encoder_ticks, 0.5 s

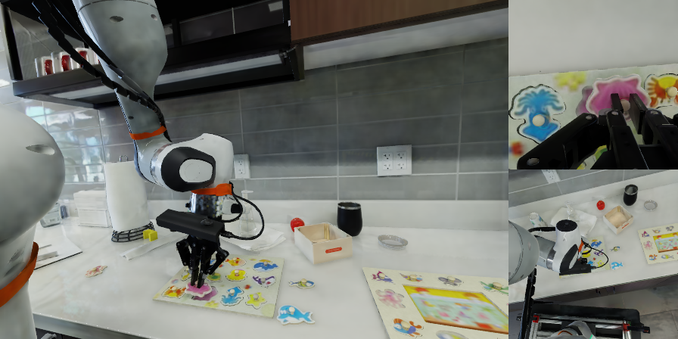R joints 14 1 -10 -160 21 151 -27, 331 37 44, -16 16 -97, -16 97 18, 11. Camera -8 -313 352, 88 46 -11, 46 -89 -7
2205,2064,1931,227,2292,3771,1740,11

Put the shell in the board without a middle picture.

2204,2094,1929,249,2289,3781,1739,0
